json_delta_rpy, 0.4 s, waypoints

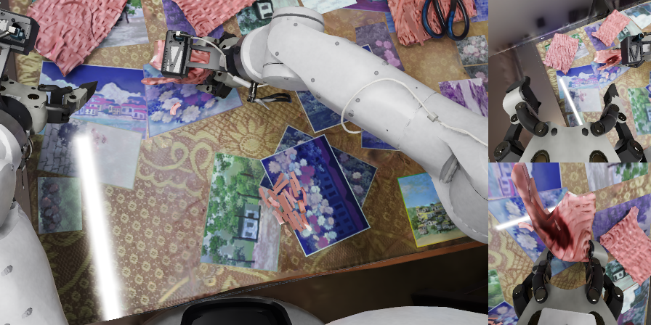R 533 121 23, 25 42 -87, 97 -15 21, 62. L 450 351 188, 76 -20 -61, -25 -97 1, 121. Camera 160 210 864, 23 -17 -96, -5 -98 17

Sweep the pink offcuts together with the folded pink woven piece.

{"right": {"position": {"x": -7.7, "y": -1.6, "z": -1.0}, "rotation": {"roll": -0.1, "pitch": -0.5, "yaw": 1.8}, "grip": 0.47}}
